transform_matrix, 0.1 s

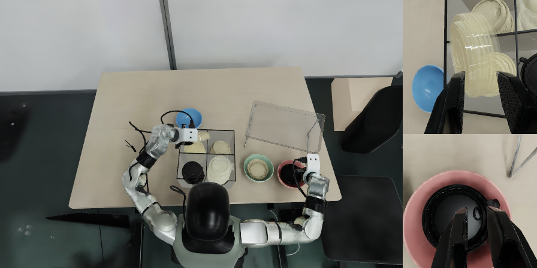R 291 -387 92, 64 4 -77, 0 -100 -5, 18. L 357 77 209, 31 -57 -76, -93 -1 -38, 30. Camera -122 11 1078, 50 3 -86, 5 -100 -1
right matrix: 0.772 0.002 0.636 0.291 -0.032 -0.999 0.042 -0.387 0.635 -0.052 -0.771 0.092; gripper: 0.018
left matrix: -0.209 -0.927 0.312 0.357 -0.820 -0.007 -0.572 0.077 0.533 -0.376 -0.758 0.209; gripper: 0.030

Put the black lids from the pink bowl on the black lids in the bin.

right matrix: 0.830 -0.058 0.555 0.283 -0.063 -0.998 -0.011 -0.402 0.555 -0.026 -0.832 0.081
left matrix: -0.240 -0.904 0.353 0.363 -0.852 0.022 -0.523 0.088 0.465 -0.426 -0.776 0.201; gripper: 0.000
